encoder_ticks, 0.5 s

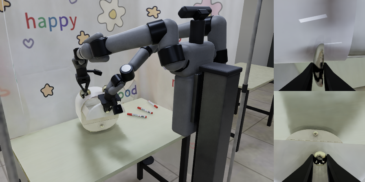R joints -83 -22 -100 -83 -22 26 -66, 331 237 200, 41 -5 -91, 13 99 0, 21. L joints -66 45 -62 -71 -6 -3 -76, 531 253 257, -1 -8 -100, -95 30 -1, 16. Camera -587 808 694, 72 -61 -34, -64 -76 0
1106,1803,909,1109,1802,2342,1302,21,1292,2555,1348,1243,1979,2012,1181,16

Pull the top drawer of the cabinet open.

1103,1789,904,1089,1804,2366,1296,13,1293,2552,1348,1245,1982,2011,1174,4
